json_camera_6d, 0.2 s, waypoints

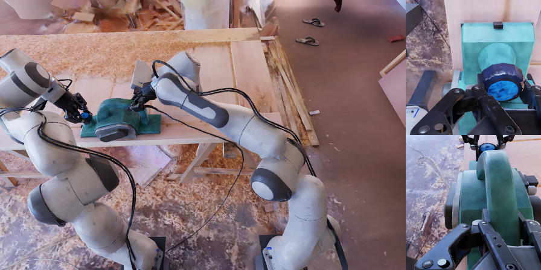R -298 -119 942, -77 40 49, -3 -79 61, 34. L -495 -73 992, 37 53 76, -3 -81 58, 45. Camera 1685, -2 -54 -84
{"right": {"position": [-0.298, -0.119, 0.942], "rotation": [-0.632, -0.456, -0.627, -0.032, -0.793, 0.608], "gripper": 0.034}, "left": {"position": [-0.495, -0.073, 0.992], "rotation": [-0.928, 0.235, 0.288, -0.026, -0.814, 0.581], "gripper": 0.045}}

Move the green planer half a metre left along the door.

{"right": {"position": [-0.303, -0.114, 0.951], "rotation": [-0.632, -0.408, -0.659, -0.026, -0.838, 0.544], "gripper": 0.000}, "left": {"position": [-0.502, -0.074, 1.004], "rotation": [-0.932, 0.210, 0.294, -0.018, -0.840, 0.543], "gripper": 0.004}}
